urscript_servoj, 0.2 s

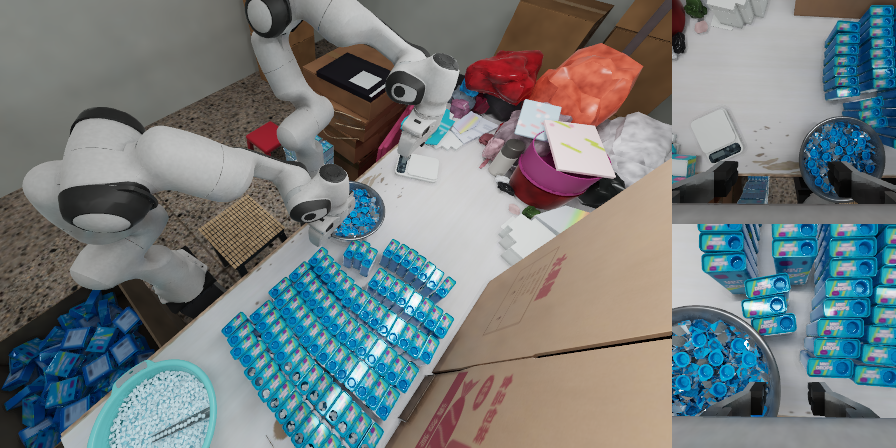R joints 24 18 33 -124 -15 139 107, 310 139 187, 0 0 -100, 8 -100 0, 38. L joints 8 -27 15 -146 7 119 62, 359 491 341, -1 -2 -100, 2 -100 2, 78. Camera 623 -193 957, -36 39 -85, 74 68 0
servoj([0.4181, 0.3127, 0.5762, -2.1682, -0.2561, 2.4222, 1.8636]) # right
rq_move(132) # right
servoj([0.1467, -0.4720, 0.2671, -2.5501, 0.1227, 2.0756, 1.0816]) # left
rq_move(0) # left

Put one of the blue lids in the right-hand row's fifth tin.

servoj([0.4849, 0.4157, 0.5530, -2.0506, -0.3055, 2.3816, 1.9160]) # right
rq_move(133) # right
